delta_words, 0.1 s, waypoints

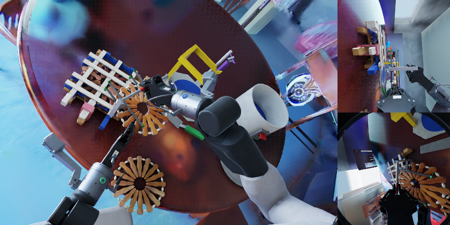R 190 516 391, -43 70 58, 49 71 -50, 8. L 185 587 294, 44 -1 90, 0 -100 -1, 6. Camera 697, 40 77 49, 89 -46 0

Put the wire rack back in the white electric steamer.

R right 0 tipaway 0 close 8 L left 9 up 1 away 11 tipaway 0 close 6
